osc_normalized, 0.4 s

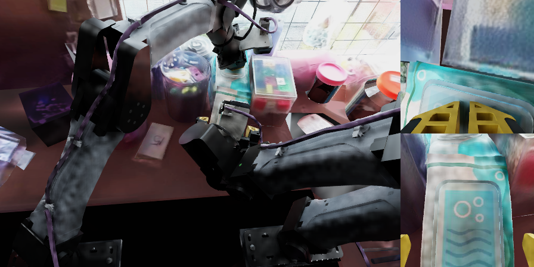R 265 -122 72, 89 -25 -38, -28 -96 -3, 93. L 445 -174 114, 29 -48 -83, -95 -4 -32, 4. Camera -74 2 555, 55 -10 -83, -9 -99 6

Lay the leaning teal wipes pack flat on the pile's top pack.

[-0.011, -0.007, -0.033, 0.013, -0.061, -0.019, -1.00, 0.000, 0.000, 0.000, 0.000, 0.000, 0.000, 0.92]
